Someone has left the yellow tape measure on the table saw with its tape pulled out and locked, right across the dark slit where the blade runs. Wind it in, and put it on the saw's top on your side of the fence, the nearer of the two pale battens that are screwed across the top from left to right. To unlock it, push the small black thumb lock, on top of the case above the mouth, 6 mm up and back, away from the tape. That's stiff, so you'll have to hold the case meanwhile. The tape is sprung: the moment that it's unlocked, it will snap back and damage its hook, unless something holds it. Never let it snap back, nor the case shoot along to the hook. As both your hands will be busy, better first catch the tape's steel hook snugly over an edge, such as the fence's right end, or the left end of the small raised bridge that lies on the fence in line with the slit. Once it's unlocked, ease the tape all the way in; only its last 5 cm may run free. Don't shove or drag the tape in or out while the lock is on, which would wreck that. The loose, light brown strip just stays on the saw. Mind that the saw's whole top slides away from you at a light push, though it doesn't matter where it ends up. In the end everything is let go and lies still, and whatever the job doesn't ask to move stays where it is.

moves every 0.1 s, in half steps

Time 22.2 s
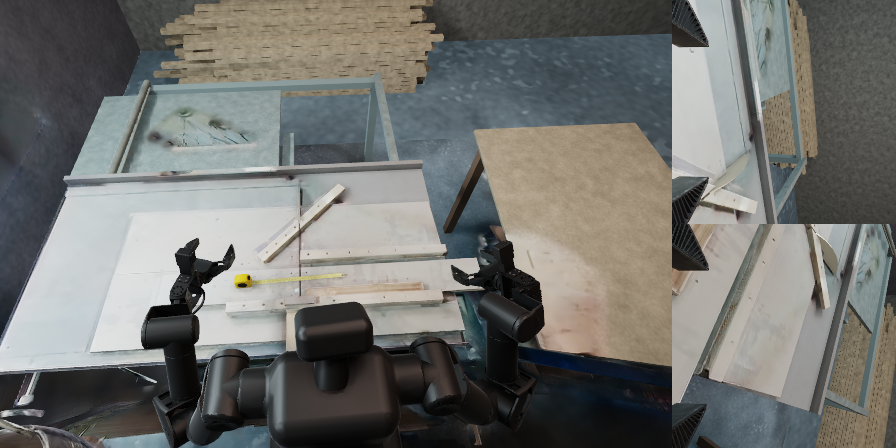C557 R597751389463558572589499546108e602763288 L404749405517525595598503481108e404773277

L501516492498516502500
L502532484498532502500
L488548481494536503500
L488550479494536503500
L488546481494536503494
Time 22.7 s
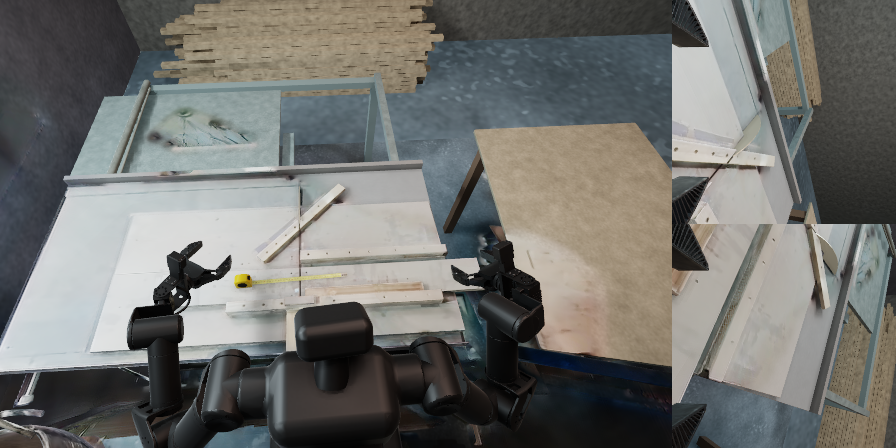C557 R597751389463558572589499546108e602763288 L406756401545527585588504453108e395765270

L490548481494536503494
L492548481496536504493
L494548481496536504495
L494546481494536503500
L496542483494538503500
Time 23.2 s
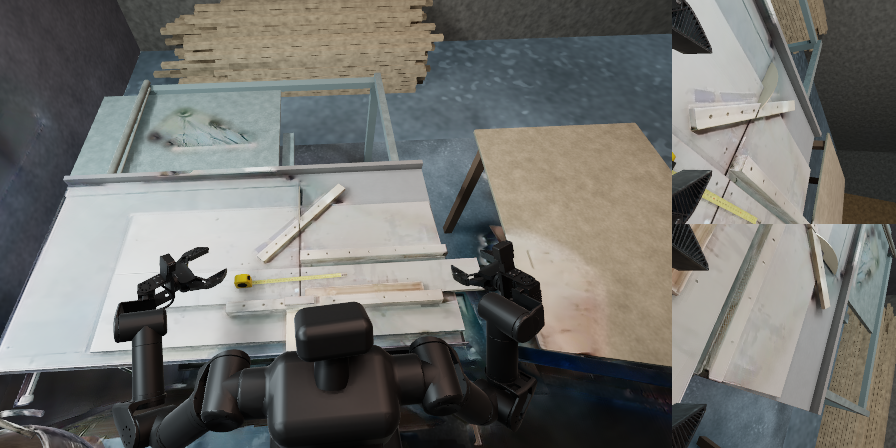C557 R597751389463558572589499546108e602763288 L405767396570531564566504425101e386758274

L493542485496538504500
L493542485496536504500
L495542485496536502494
L495540485496538502494
L496524496498520502495
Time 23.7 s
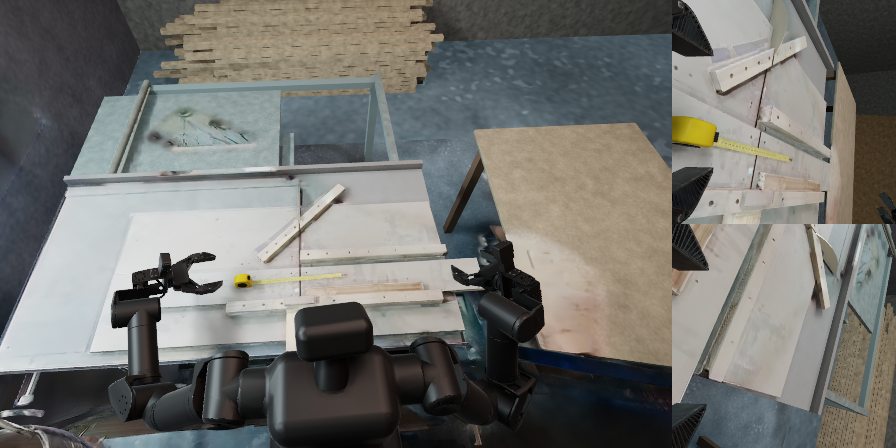C557 R597751389463558572589499546108e602763288 L405777391587535536538502408096e381754287

L496518498500516502500
L497524488498524502500
L497524492498522502500e493480550
L500512500500512502500e487478527
L496512496498510502500
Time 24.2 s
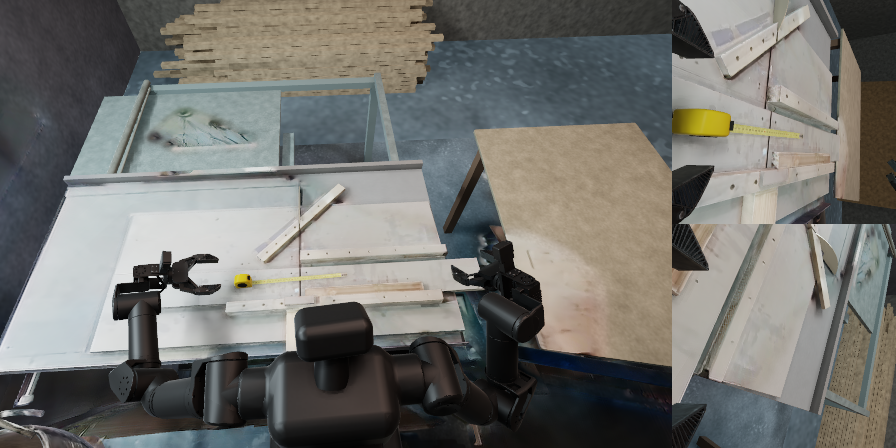C557 R597751389463558572589499546108e602763288 L404781388591536522523501403095e380751296

L499514494498514502500
L500514496498514502500
L500512498500512500500e497484532
L500514496500512500500e497480532
L496516496498512502500
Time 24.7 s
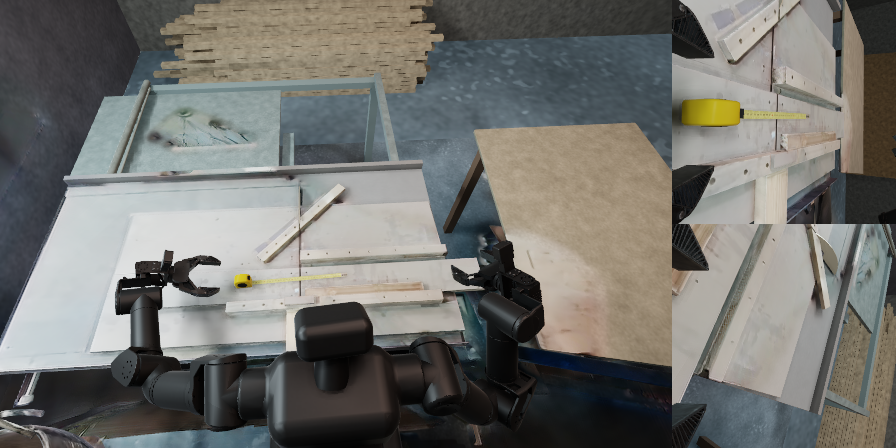C557 R597751389463558572589499546108e602763288 L404785387592537511511500401095e381749303

L500506500498506500500
hold
hold
hold
hold
L520514502500500502484
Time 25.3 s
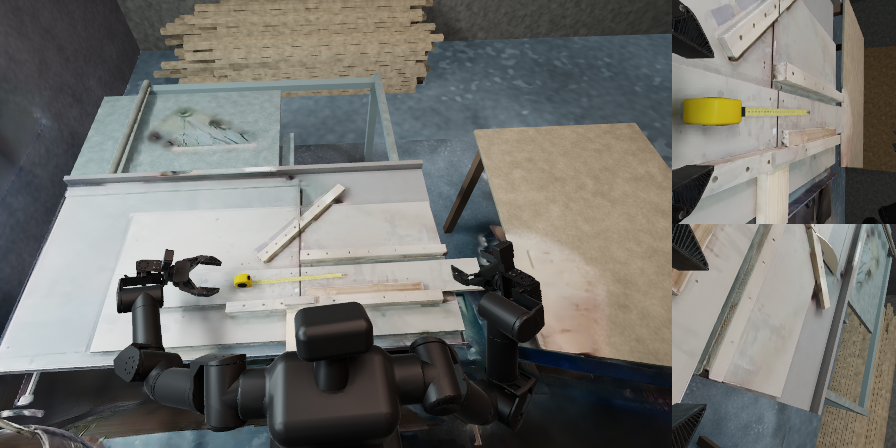C557 R597751389463558572589499546108e602763288 L405785387592537509510500401094e382749305

L538528504500500502484
L532526499500502500486
L528522499500502498482
L528520503500500500487e492494495
L530524501498500500490e490490495
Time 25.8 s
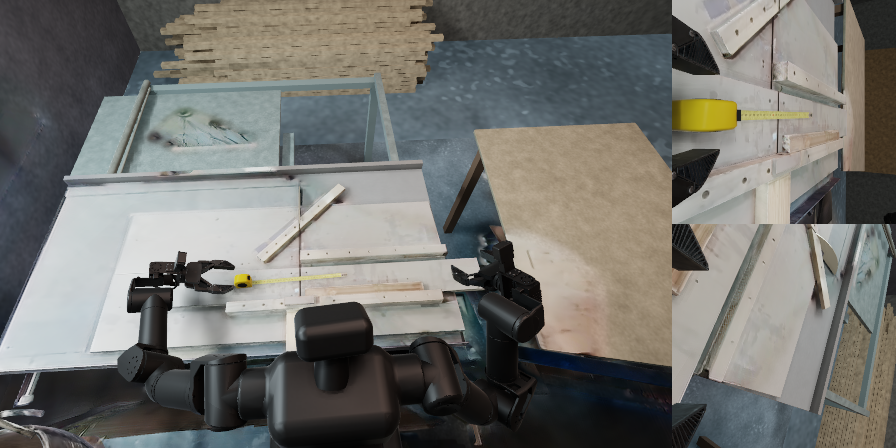C557 R597751389463558572589499546108e602763288 L412791388592537510511500401069e382750304

L517516496
L516512498500502500492
L514508501502500500493
L516512500500500500494
L514510499
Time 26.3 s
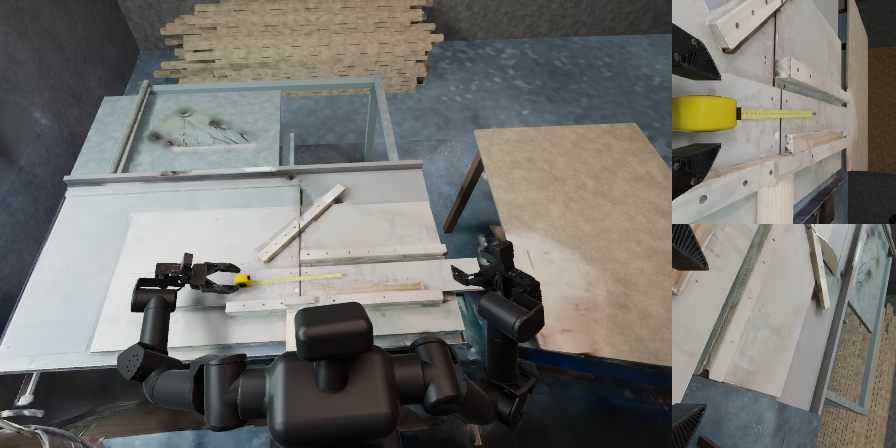C557 R597751389463558572589499546108e602763288 L416793388592538510510500401060e382750304

L514510499500500500495e496494502
L514510499500500500495e494492501
L512510497
L508506499
L504502500500502500460
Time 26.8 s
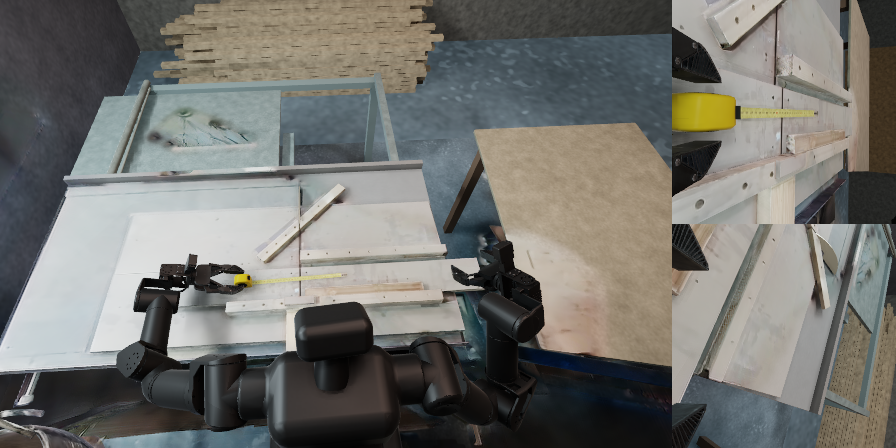C557 R597751389463558572589499546108e602763288 L418795388592538509510500401052e382749304

L502500500500500500460
L502500500500500500460
L500500498500500500469
L500500500500500498469
L500500500500500498469
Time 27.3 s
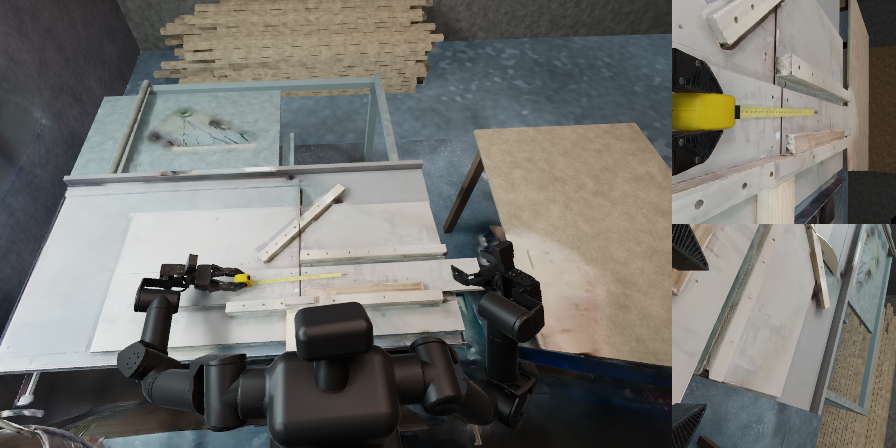C557 R597751389463558572589499546108e602763288 L418795388592537509510500401032e382749304

hold
hold
hold
hold
L502462500500500496490
L502424500501500492490
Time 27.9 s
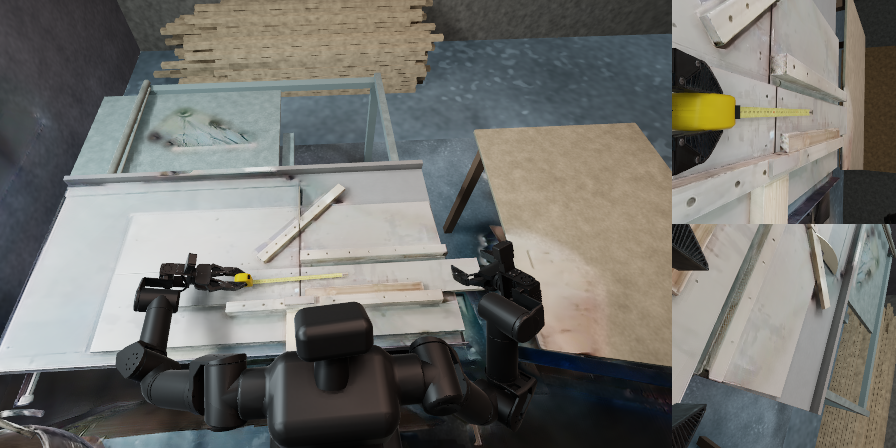C557 R597751389463558572589499546108e602763288 L419791388593535509510499401032e381748303

L522414496
L547428491
L568460481
L572484481
L560498482
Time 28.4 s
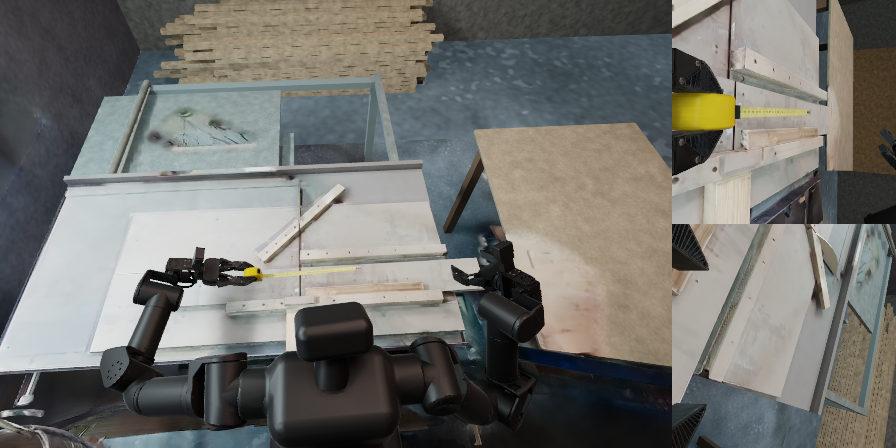C557 R597751389463558572589499546108e602763288 L432779386593534510511500401032e375742296

L560498482500504500490
L566498482
L562498484
L560500484
L566500484
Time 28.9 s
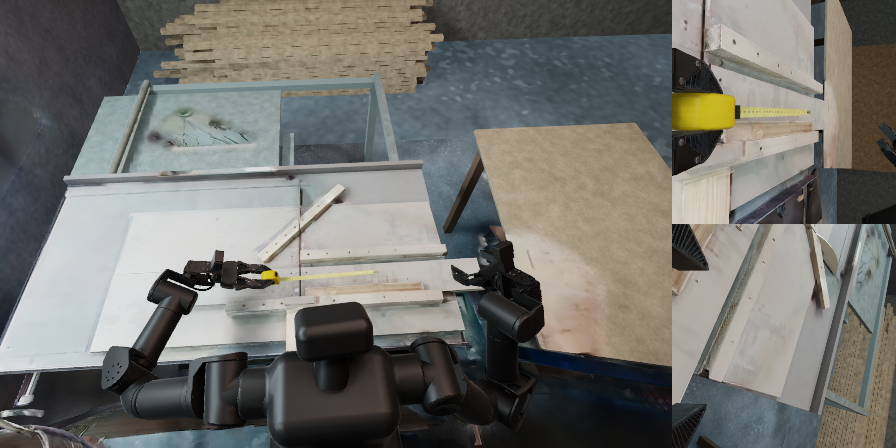C557 R597751389463558572589499546108e602763288 L447779383594534510510501400032e375742294

L560500484500504500490
L560498484
L568496485
L562496484
L562498484500504498490e514524503
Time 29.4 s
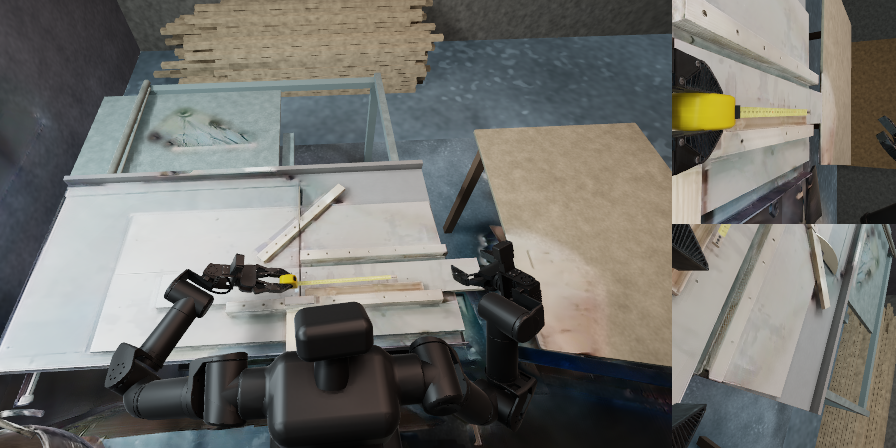C557 R597751389463558572589499546108e602763288 L462779380594534508508500400032e376744294

L570498485e518528506
L564494486
L562496486
L568498487500502500490
L562494484
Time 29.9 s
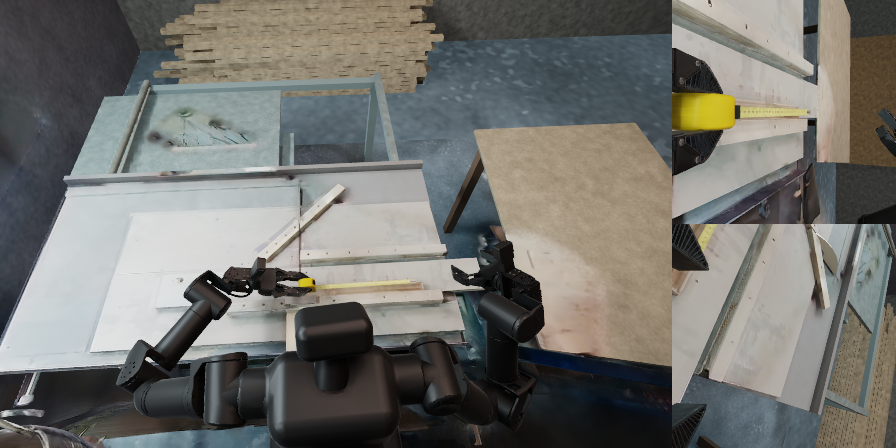C557 R597751389463558572589499546108e602763288 L478780377594534507508500400032e380750295

L562494486
L568496487
L564494484
L562496484
L566500486
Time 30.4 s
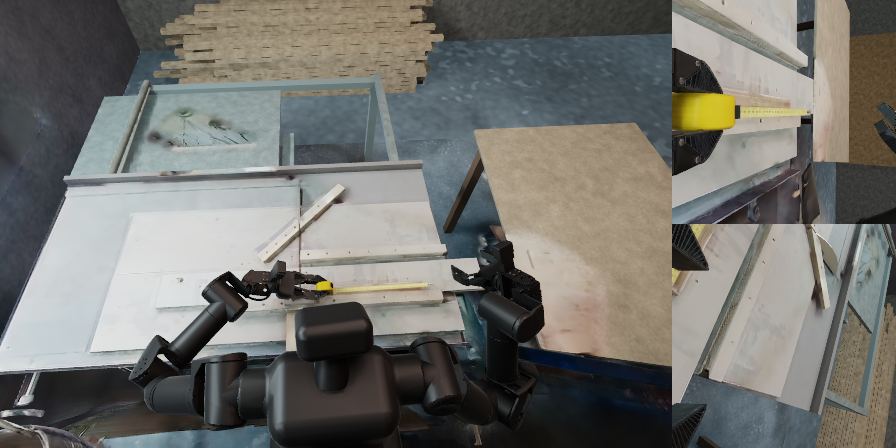C557 R597751389463558572589499546108e602763288 L492780374594534507508500400032e384754298

L562500484
L545510488500504500490
L533518493
L527520495e522522500
L516514498e516516498
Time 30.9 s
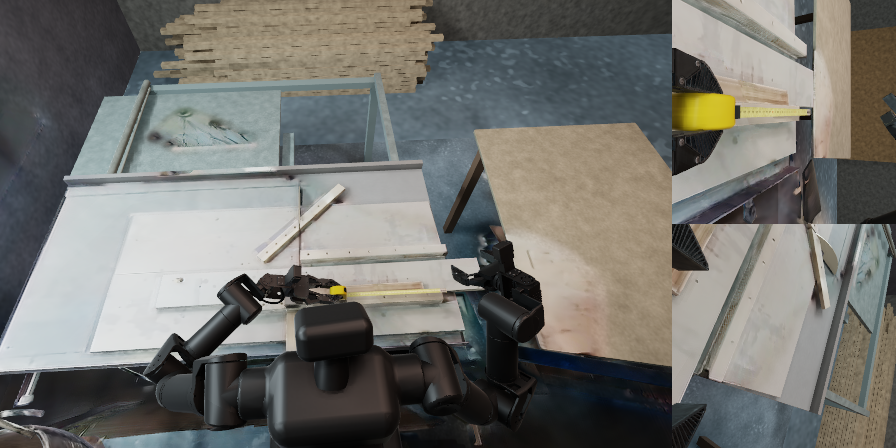C557 R597751389463558572589499546108e602763288 L503784371594534506506500400032e390760301

L508514497500500502490
L504516498501500506490
L506514499
L506506499500500502490
L504510500500500504490
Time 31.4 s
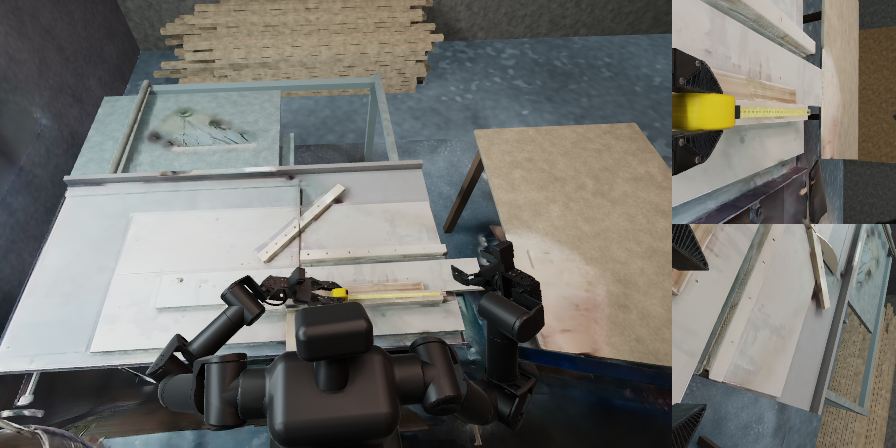C557 R597751389463558572589499546108e602763288 L504787371592538506506500400032e391761301

L502512500
L502512500502500504490
L502508500
hold
L502496500
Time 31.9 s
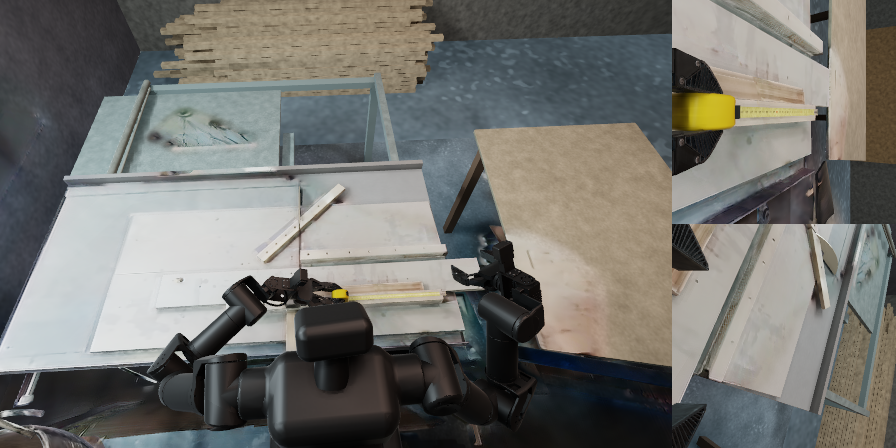C557 R597751389463558572589499546108e602763288 L504790371591540506506500400032e391761301

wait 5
L494500499
L490500499
L488500499
L488500497
L492500497
hold
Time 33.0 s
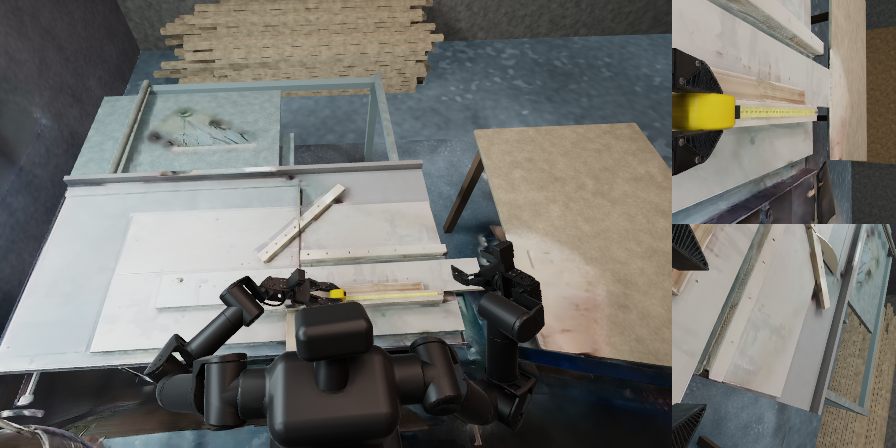C557 R597751389463558572589499546108e602763288 L502790371591540506506501400032e390760300

hold
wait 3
R490504503500496500500e500500502
R461516510498484496500e499500508
R422532518495466491500e501500514
R384548519491450491500e502500522
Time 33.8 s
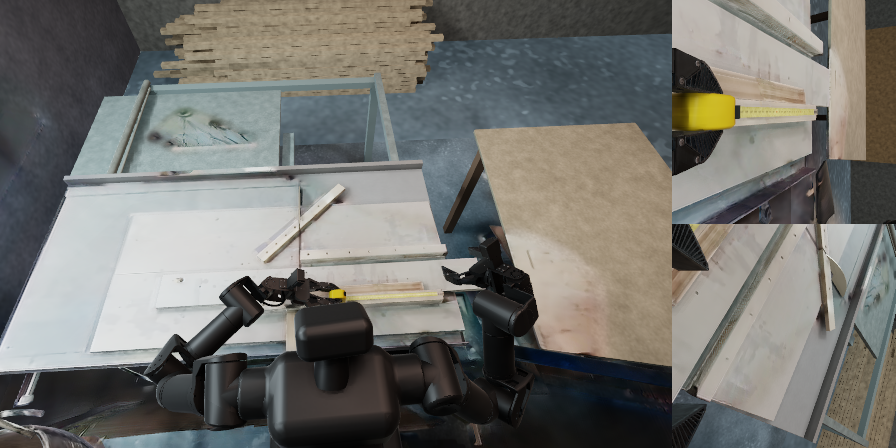C557 R586755391454561564580496560108e602763289 L502789371591540506506501400032e390760300

R354560512491440491500e501500526
R336568496491432491500e499500526
R327574477493428491500e499500526
R332576455493426493500e498500524
R343574438492430495500e498500522
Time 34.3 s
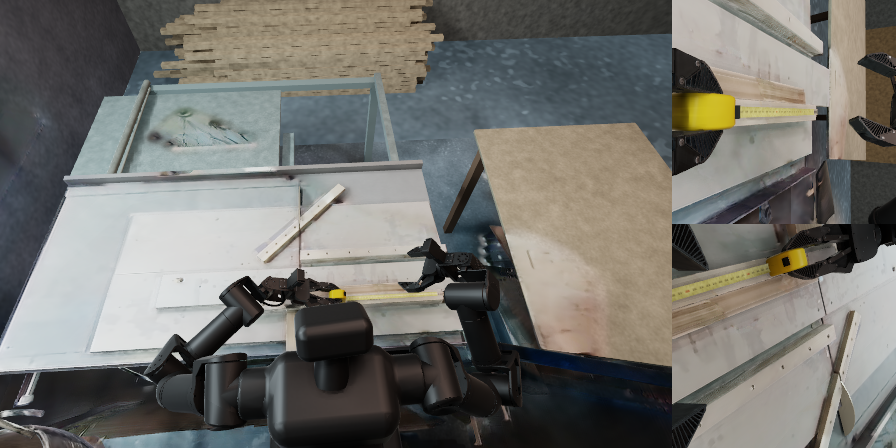C557 R546772386431569524530496595108e602763295 L502789371591540506506501400032e390760300

R364564428492438499500e498500520
R390554429494446501500e498500516
R422542440496460502500e499500512
R456526459496476500500e499498508
R482510482498490500500e501498506
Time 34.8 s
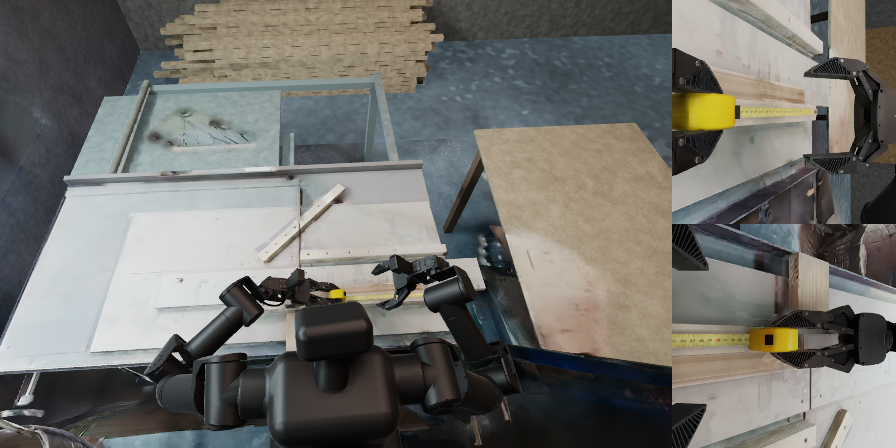C557 R525782373427569496495500600108e602763298 L502789371591540506506501400032e390760300

R496502498
hold
hold
hold
hold
R490506499500500500460
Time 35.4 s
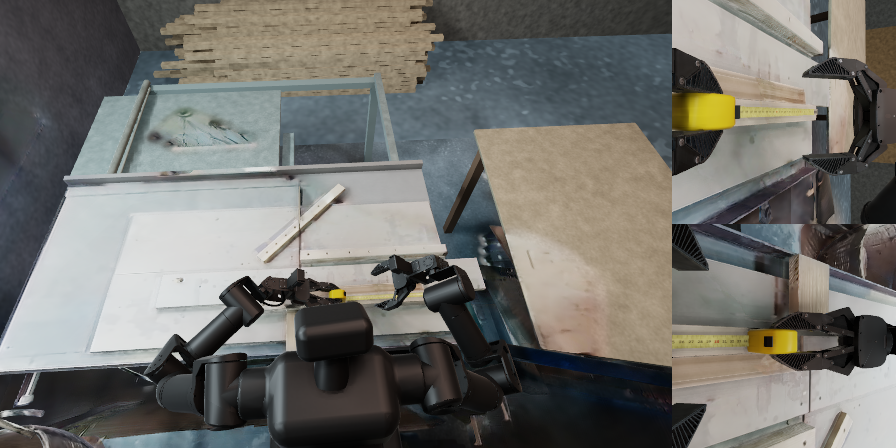C557 R524783373427569496494500600106e602762299 L502789371591540506506501400032e390760300

R480512498500500500460
R478512498500500500460e509490507
R480510498500500500460e513488507
R486510497500500498460
R484510496500498500460
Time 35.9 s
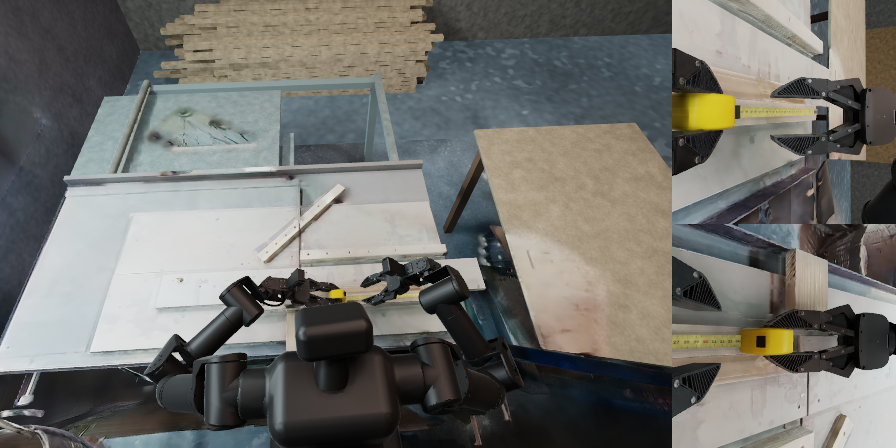C557 R520785372427569496494500600042e603761300 L502789371591540506506501400032e390760300

R486508499500500500460
R486508501500500500465
R486506499500500500478
R488506499500500500492e503496506
R490506499e503496506
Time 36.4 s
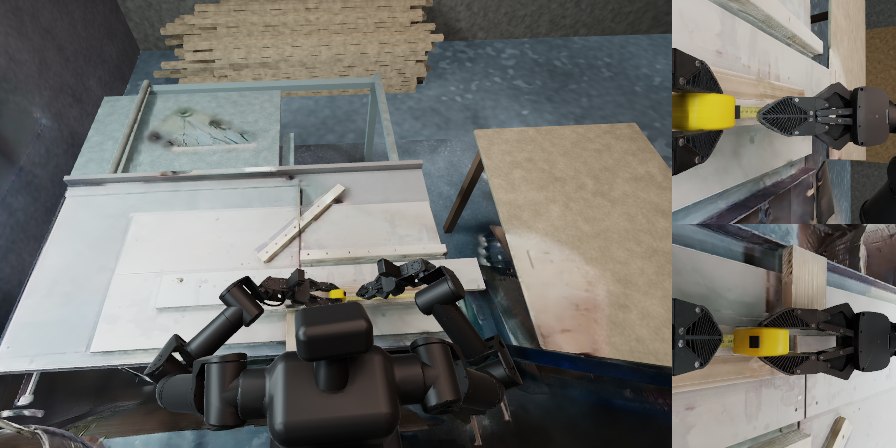C557 R517787372427569496494500600000e602762300 L502789371591540506506501400032e390760300

R492506499
R492504499
R494504501
R494504501
R494504499
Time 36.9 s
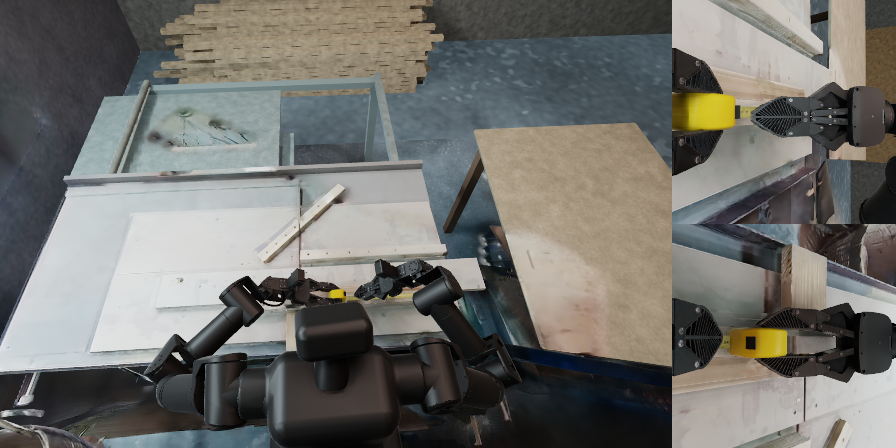C557 R515788372428569496494500600000e602762301 L502789371591540506506501400032e390760300

R494504499
R494504499
R492504501
R492504501
R494504499
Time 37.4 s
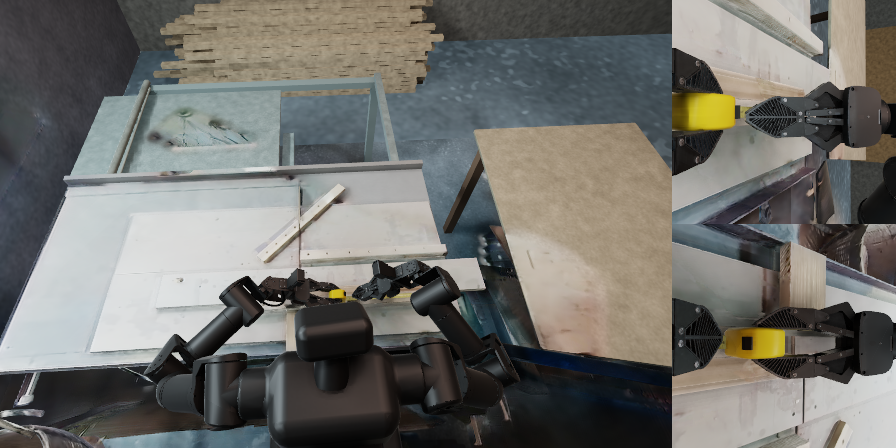C557 R513789372428569496494500600000e601762301 L502789371591540506506501400032e390760300

R494504499
R494504501
R492504501
R496502502
hold
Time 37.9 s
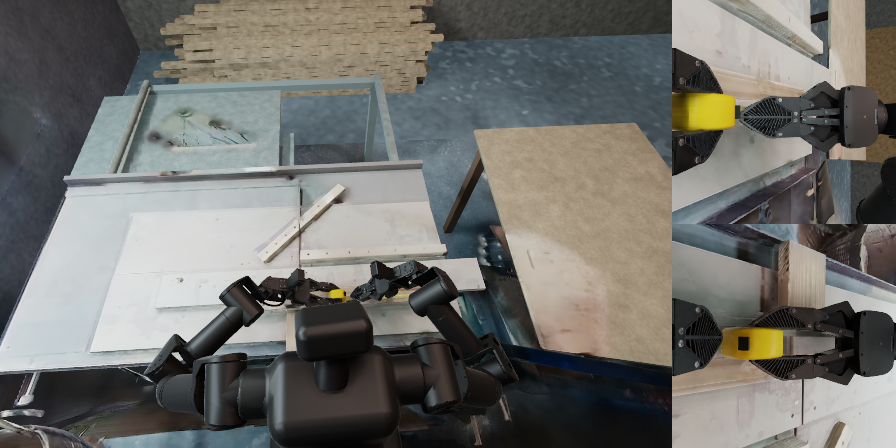C557 R512790372428569495494500600000e601763302 L502789371591540506506501400032e390760300

hold
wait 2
R492494501
R482488500
R480484500
R486486501
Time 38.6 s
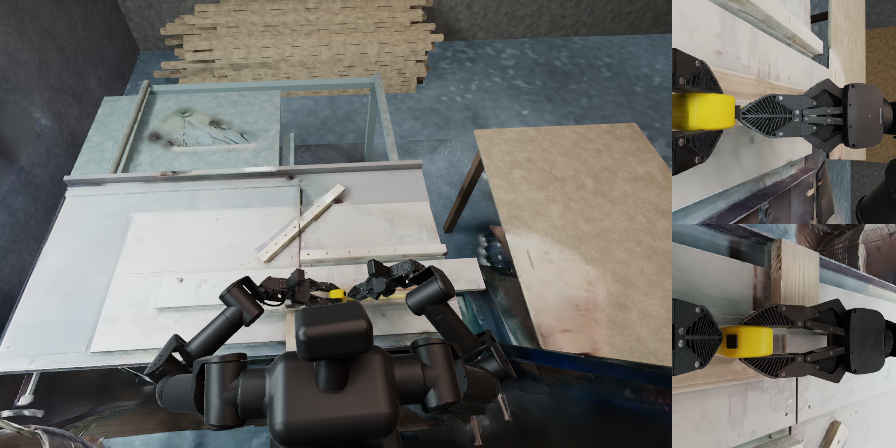C557 R510788372428569496494500600000e600763304 L502789371591540506506501400032e390760300

R490490499
R490490497
R490490497
R490490497
R488490497
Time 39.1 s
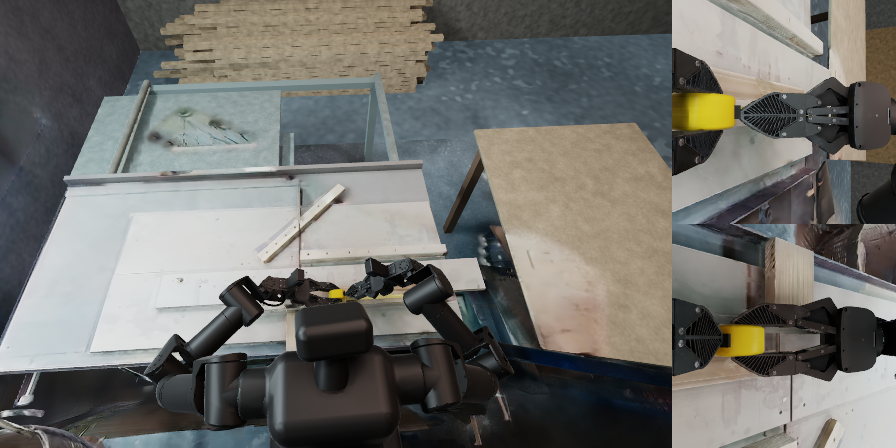C557 R508786372428569496495500600000e599763306 L502789371591540506506501400032e390760300

R488490497
R490492497
R494494495
R500496496
R504496496
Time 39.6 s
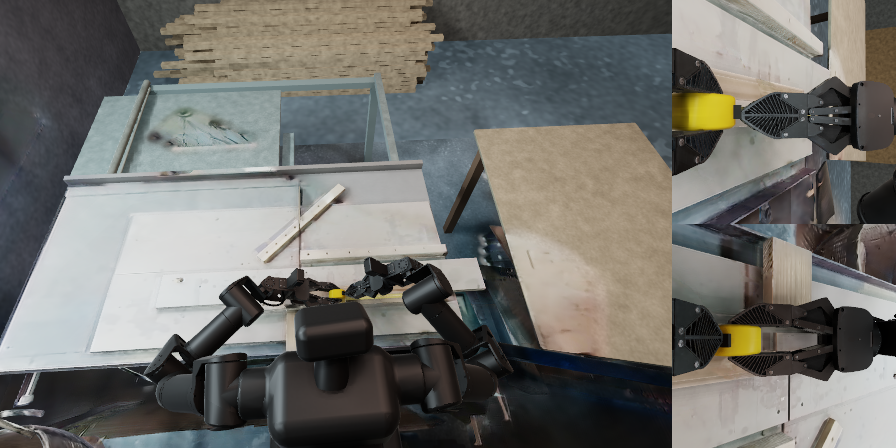C557 R508785372428569496495500600000e599763307 L502789371591540506506501400032e390760300

R512496497
R518498500
R522500500
R518500500
R516500500
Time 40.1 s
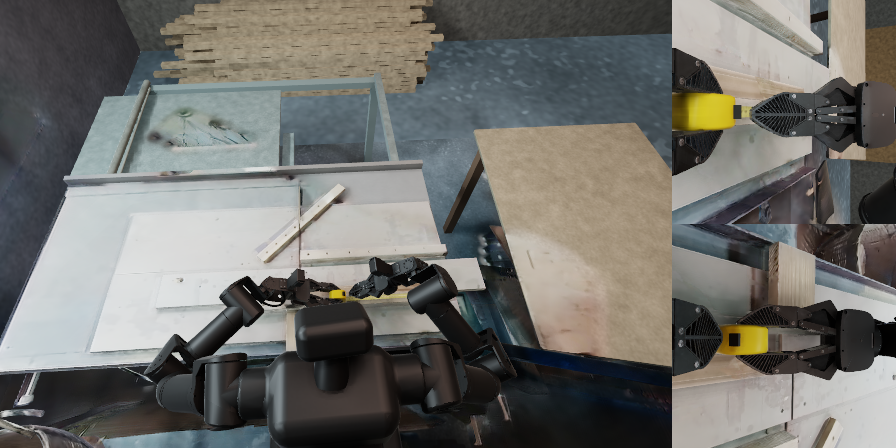C557 R511785372427569496494500600000e600763305 L503789371592540506506500400032e390760300

R514500499
R514500499
R514500499
R512500501
R510500501
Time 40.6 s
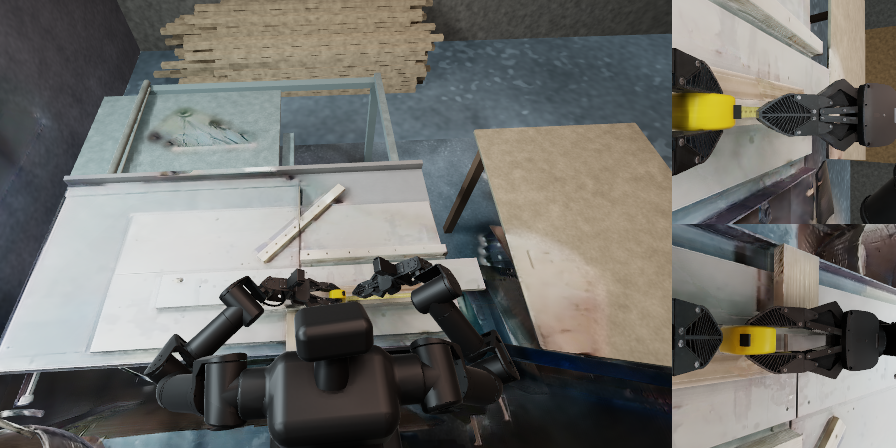C557 R514785372428569496494500600000e601762303 L502789371592540506506501400032e390760300

R508498499
R508498499
R508500499
R510500499
R510500499
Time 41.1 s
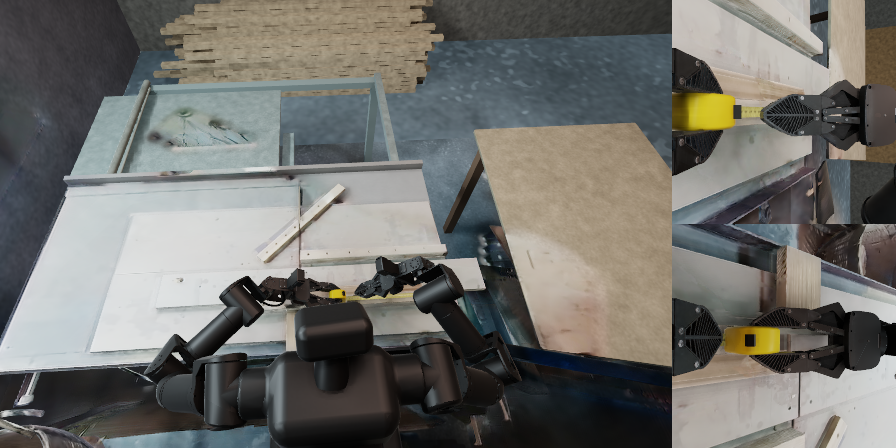C557 R516784372427569496494500600000e602762302 L502789371592540506506501400032e390760300

R510500499
R508500499
R508498499
R508498499
R510500499
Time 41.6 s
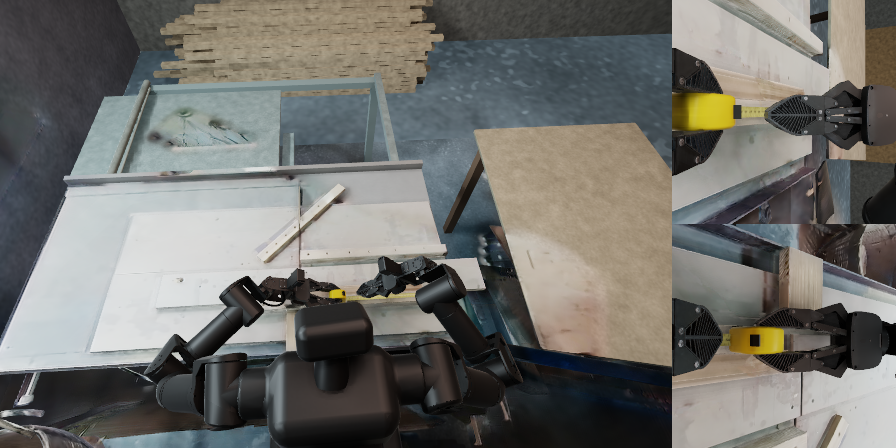C557 R517784372427569496494500600000e603761302 L502789371592540506506501400032e390760300

R508500499e512488499
R506500501e510490501
R504500500
hold
hold
R512494501 L512500501
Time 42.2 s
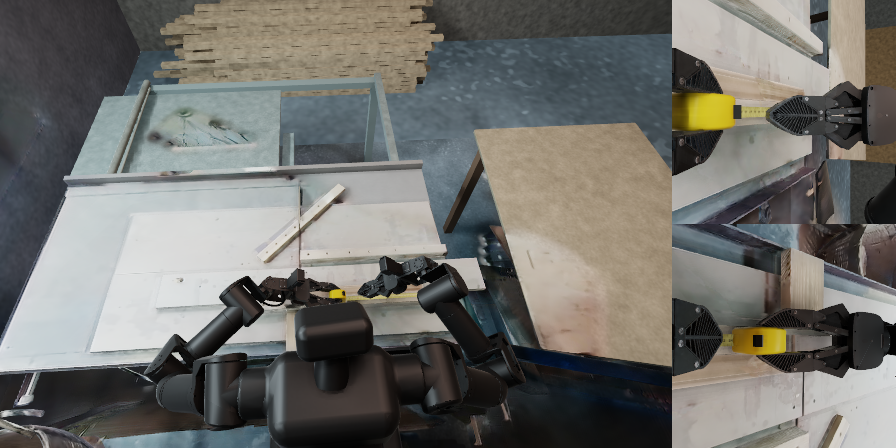C557 R518784372427569496494500600000e604760301 L503789371591540506506500400032e390760301

R522488502 L524500502
R526486503 L532498501
R526486501 L532498501
R526486501 L532498501500500502490
R526486503 L530498501
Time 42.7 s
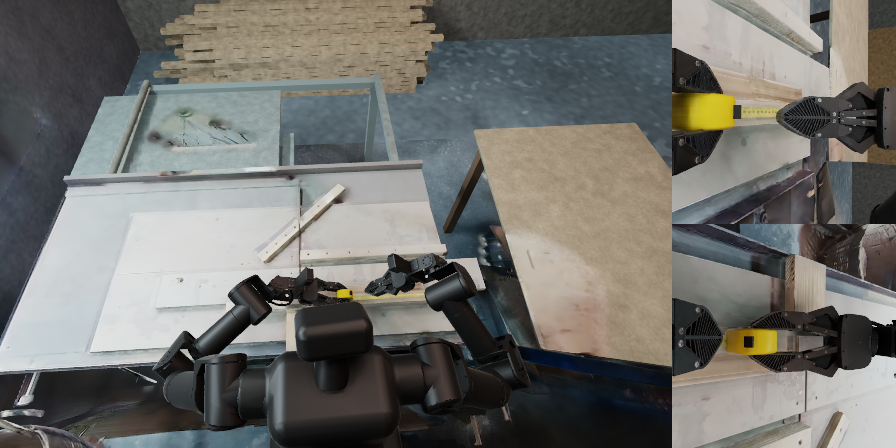C557 R524780373427569496494500600000e607758300 L509790371591541506507500400032e394763304

R526486503e520478496 L532494501
R526486503e522474496 L532496501
R530488503 L532498501500502502490
R528488503500500500514 L530500501
R526486503500500500509 L532498503
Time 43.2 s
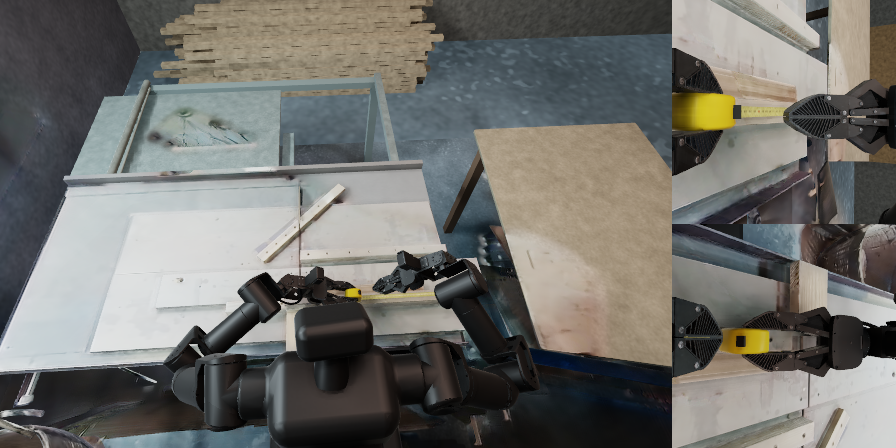C557 R530777373427569496494500600005e610754299 L516789372591542505506500400032e399765308

R526486503500502500508 L530498503
R526486503500500500510e521474494 L530498501
R526486501500500500509e524470496 L532498501502500502490
R530488503500502498507 L532500501
R528488503500502500512 L532496501
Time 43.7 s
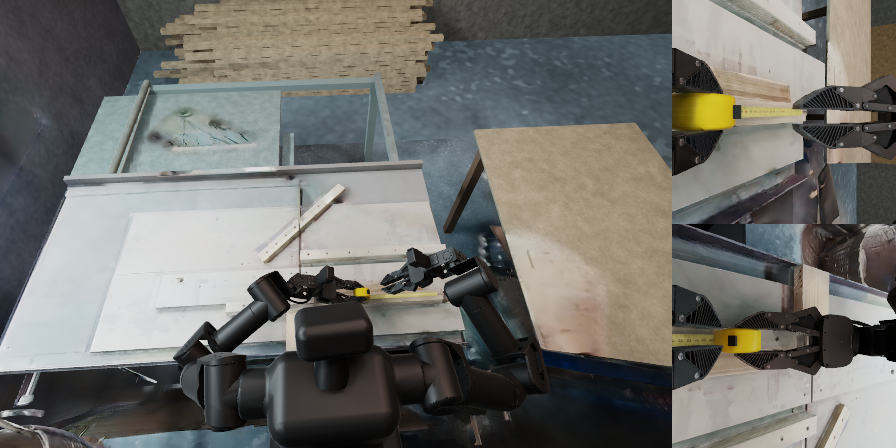C557 R537773374427569496494500600018e614749297 L524789372590543506506500400032e404767311

R526488503500504500510 L530498501
R526488503500504500508e515480489 L530498501500500502490
R526488501500504500512e515478487 L530500501
R530490503500506500511 L532498501
R528490503500508500508 L530500501
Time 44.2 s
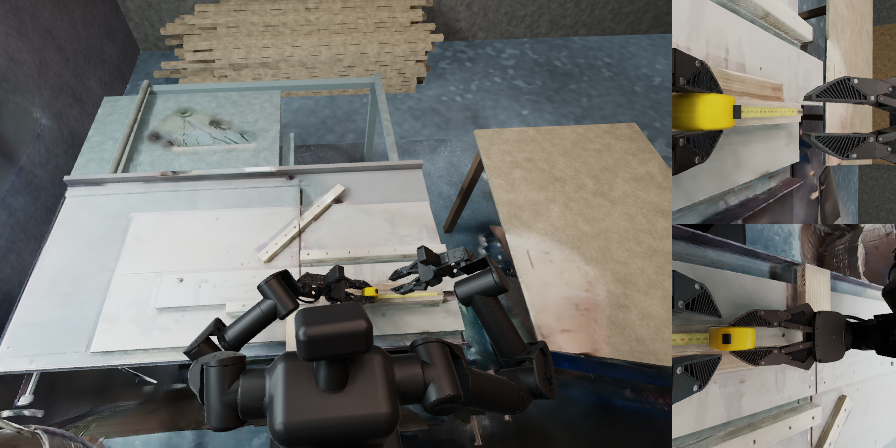C557 R543770374427569499498499600034e616746295 L531789373590544506506500400032e410768314

R528490503500506502512 L530498501500500502490
R528490503500506502510e512484485 L532498501
R526492505500506502507e514480485 L532498501
R530494503500506498512 L530500501
R530494503498506500511 L530500501502500502490
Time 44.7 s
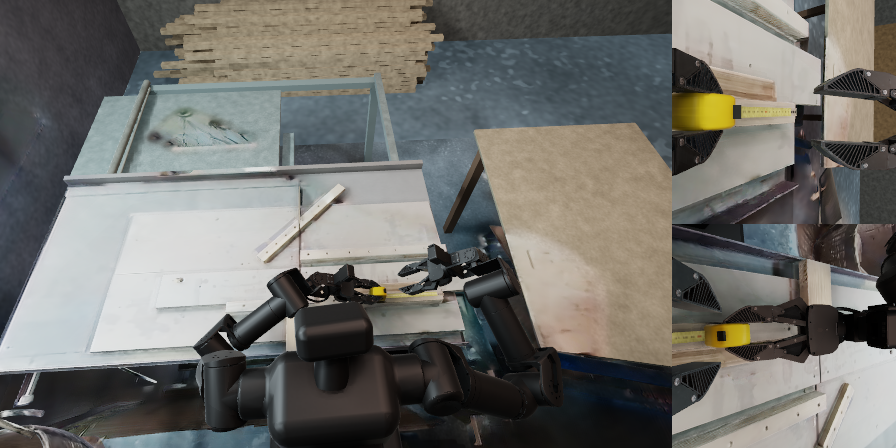C557 R550768375427568503503499600049e618744291 L538789373589545506507500400032e416769318

R530494503500506500508 L530498501
R528494505500508502512 L532498501
R530496505500508502510e508486485 L532500501500502502490
R530496505500506500508e510482485 L530498501
R532498503500506500512 L530496501
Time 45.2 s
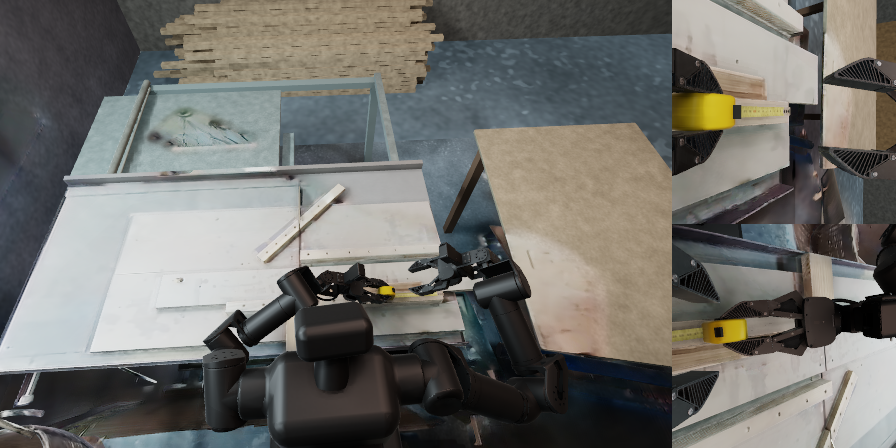C557 R557766376426567507509499600064e619742288 L545789374589546505506500400032e422769321

R530498503500506500510 L532500501
R528498503500506500508 L532500501500500502490
R528498505500506500513e507486489 L530498501
R530498505500506502511e507484487 L530498501
R532500503500506500508 L530500501502500502490
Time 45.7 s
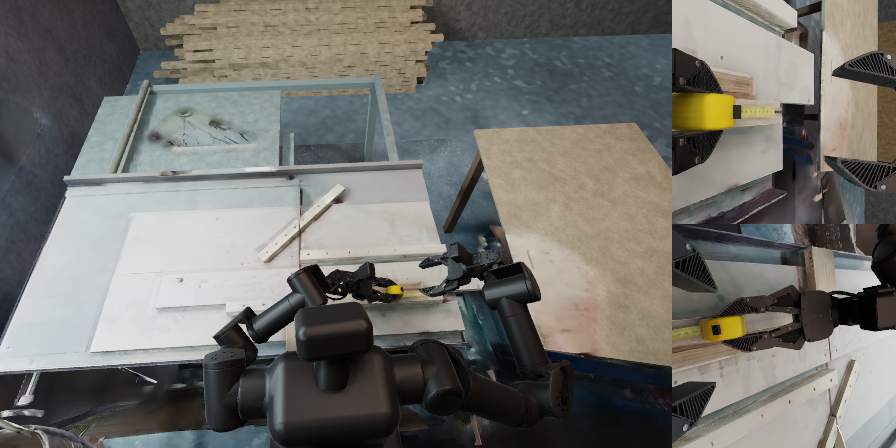C557 R564766377426567511514499599081e619741285 L552789374588547505506500400032e428769324

R530500503500506500512 L530500501e518488524
R530500505500506502510 L532498499e516484526
R530500505500506502507 L530500501
R530500505500508500513e507484489 L532498499500502502490
R530498505500508500511e509480489 L532500499500500504490
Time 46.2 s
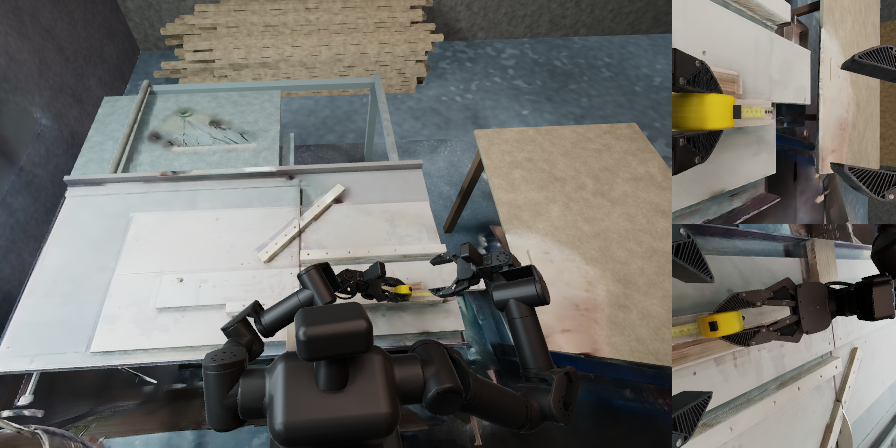C557 R571765378427566515519499598096e619740283 L559789375587548505506500400032e433767328

R530500503498506500508 L530498501
R530500503500506500510 L530500501502502504490e520482524
R530498503500506500507 L530500501e519478528
R530500505500506502505 L530498501502500504490
R530500505500506502500 L530500499
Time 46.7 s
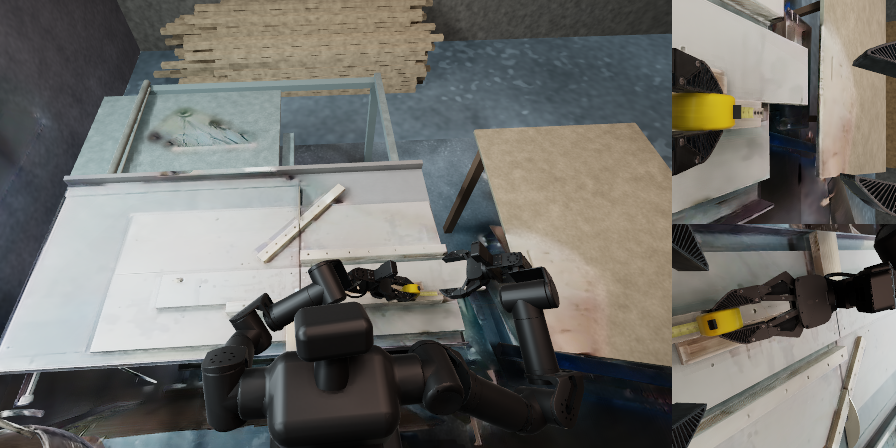C557 R578765379427566518524500597108e620739282 L566789375586551506507500400032e439764333

R530500505500506500500e507484491 L530500499500502504490
R530498505500506500500e509480491 L528502501e522480522
R532500503500506500500 L530500501e520478524
R532500505500506500500 L530500501502500502490
R528498505500506500500 L530500499
